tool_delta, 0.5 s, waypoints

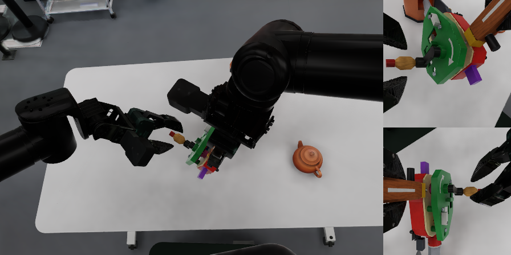R 13 641 232, -11 99 9, 53 -2 84, 32. L -108 721 306, 56 82 14, -59 51 -62, 46. Camera 854, -8 90 42, 100 9 0

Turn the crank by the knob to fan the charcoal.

R500500500500500500468 L501500511500500500501
